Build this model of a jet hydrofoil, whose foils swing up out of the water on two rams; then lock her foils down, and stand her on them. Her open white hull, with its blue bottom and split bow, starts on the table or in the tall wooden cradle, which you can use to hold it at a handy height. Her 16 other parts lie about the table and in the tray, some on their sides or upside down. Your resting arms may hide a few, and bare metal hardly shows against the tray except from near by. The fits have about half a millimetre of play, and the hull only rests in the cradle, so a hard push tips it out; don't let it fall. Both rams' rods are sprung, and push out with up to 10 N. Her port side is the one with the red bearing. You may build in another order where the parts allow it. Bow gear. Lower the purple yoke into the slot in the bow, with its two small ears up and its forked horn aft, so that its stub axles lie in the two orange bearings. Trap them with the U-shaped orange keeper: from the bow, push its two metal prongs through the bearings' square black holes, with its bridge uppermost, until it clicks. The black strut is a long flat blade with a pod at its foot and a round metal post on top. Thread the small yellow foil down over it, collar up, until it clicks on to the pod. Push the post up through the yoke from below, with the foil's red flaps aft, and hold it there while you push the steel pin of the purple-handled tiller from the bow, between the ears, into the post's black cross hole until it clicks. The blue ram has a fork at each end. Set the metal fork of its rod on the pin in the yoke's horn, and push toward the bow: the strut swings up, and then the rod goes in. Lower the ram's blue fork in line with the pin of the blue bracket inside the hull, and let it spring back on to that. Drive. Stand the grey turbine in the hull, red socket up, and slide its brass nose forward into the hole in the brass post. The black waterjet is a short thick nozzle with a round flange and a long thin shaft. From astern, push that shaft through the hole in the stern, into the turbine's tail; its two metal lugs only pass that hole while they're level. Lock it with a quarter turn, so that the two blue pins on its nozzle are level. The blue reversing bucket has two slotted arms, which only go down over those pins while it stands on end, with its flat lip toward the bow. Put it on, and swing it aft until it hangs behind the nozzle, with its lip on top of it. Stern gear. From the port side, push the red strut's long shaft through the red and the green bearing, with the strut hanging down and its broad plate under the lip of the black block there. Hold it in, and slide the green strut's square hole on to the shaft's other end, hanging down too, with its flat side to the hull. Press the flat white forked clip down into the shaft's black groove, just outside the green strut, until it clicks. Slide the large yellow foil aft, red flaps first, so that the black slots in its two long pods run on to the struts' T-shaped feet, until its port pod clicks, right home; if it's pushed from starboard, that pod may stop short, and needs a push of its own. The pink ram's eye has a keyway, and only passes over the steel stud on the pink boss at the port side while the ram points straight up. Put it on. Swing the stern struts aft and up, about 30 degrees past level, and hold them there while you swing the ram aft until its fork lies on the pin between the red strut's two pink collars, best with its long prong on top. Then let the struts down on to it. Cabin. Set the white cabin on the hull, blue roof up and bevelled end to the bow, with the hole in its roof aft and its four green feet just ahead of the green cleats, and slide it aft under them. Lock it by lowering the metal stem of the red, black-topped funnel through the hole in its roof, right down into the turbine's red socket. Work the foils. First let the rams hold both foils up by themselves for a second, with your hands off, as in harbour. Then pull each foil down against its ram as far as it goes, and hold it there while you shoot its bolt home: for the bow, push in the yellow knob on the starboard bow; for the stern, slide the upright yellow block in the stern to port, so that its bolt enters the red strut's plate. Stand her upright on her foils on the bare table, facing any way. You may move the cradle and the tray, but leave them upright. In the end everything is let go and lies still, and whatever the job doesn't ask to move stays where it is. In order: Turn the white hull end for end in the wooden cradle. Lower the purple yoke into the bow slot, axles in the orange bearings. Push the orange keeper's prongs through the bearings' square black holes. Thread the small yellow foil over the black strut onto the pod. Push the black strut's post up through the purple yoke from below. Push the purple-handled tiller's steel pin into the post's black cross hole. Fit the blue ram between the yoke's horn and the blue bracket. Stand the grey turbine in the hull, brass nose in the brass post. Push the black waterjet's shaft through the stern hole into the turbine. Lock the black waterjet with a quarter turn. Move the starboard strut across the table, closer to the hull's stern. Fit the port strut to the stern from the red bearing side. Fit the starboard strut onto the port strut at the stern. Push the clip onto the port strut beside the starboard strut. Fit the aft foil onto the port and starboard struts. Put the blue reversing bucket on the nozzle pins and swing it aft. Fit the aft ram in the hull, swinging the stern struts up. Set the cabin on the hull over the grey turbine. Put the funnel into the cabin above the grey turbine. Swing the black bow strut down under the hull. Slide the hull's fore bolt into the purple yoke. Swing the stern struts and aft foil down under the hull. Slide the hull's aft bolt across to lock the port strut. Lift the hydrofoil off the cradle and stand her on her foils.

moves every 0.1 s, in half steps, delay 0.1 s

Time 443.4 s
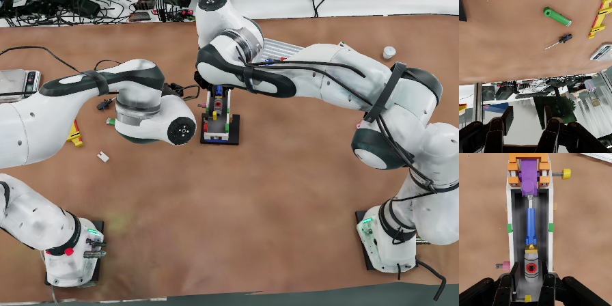C565 R491735414501600498600499497035e584652343 L439720414464556575407480470049e373633303

L409504515496474469500
L407506514495474467500
L417508512495476472500
L411508515495476472500
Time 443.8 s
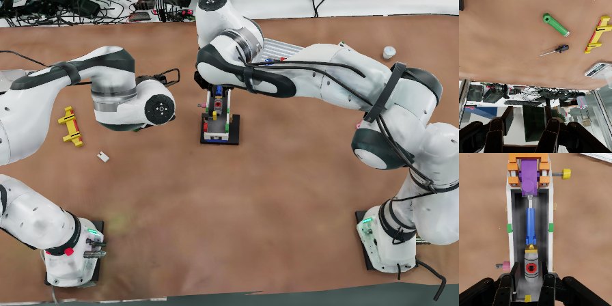C565 R491735414501600498600499497035e584652343 L427720418464564568409493459049e368634298

L407508514494474470500
L418508512494478474500
L412508512493476473500
L410510513491476471500
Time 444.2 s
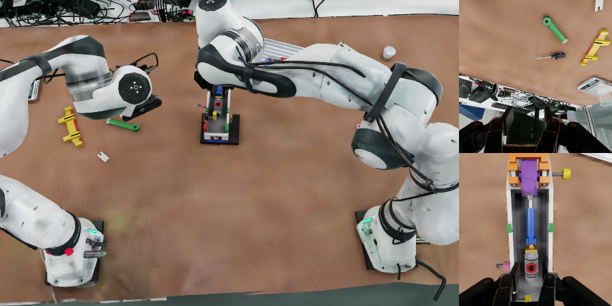C565 R491735414501600498600499497035e584652343 L416720421466571562415505448049e363635295

L419510509492480475500
L414510511491478473500
L410510513491476471500
L421510508490480476500
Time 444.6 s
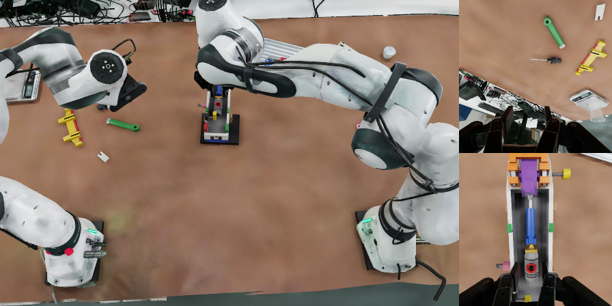C565 R491735414501600498600499497035e584652343 L404720425470578555423514438049e360635292

L418510510489480474500
L414512511491478471500
L426512509491480473500
L420512511489480474500
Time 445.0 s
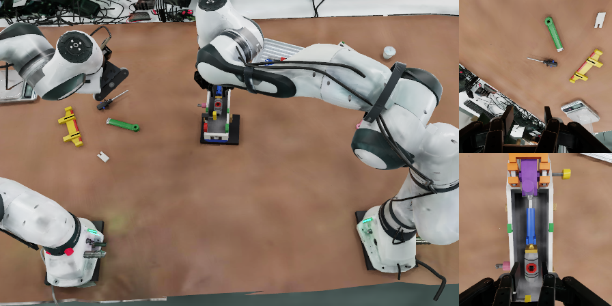C565 R491735414501600498600499497035e584652343 L392720428476584549433522429049e357636291

L417512512489478472500
L428512510490480476500
L422508515489480474500
L421508517489478472500
